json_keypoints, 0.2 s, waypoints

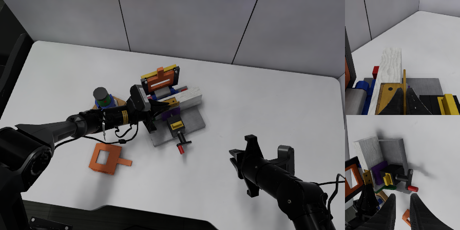R 285 -178 216, 48 39 -79, -77 -24 -59, 14. L 433 32 119, 50 -79 -36, -85 -53 0, 3. Camera 101 -46 870, 38 6 -92, 16 -99 0
{"right": {"points": [227.2, -224.8, 310.7, 297.5, -173.9, 226.2, 271.5, -181.7, 206.5]}, "left": {"points": [373.2, 127.1, 162.5, 422.9, 26.2, 119.2, 442.3, 38.3, 119.2]}}

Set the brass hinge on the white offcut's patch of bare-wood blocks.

{"right": {"points": [227.3, -223.4, 310.8, 297.5, -173.1, 225.8, 271.3, -181.3, 206.0]}, "left": {"points": [372.0, 134.2, 147.5, 424.7, 31.0, 114.9, 441.7, 41.6, 114.8]}}
